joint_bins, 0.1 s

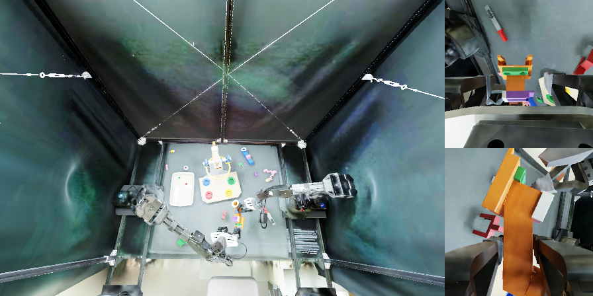R joints 0 -19 46 59 26 -155, -82 -89 178, -38 68 -63, -16 62 77, 27. L joints -33 30 -19 47 70 40, -159 -71 184, 46 -57 -68, 10 80 -59, 60. Camera -218 19 1240, 44 -2 -90, 1 -100 2

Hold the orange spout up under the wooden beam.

128 128 128 128 128 128 0 128 128 128 128 128 128 255
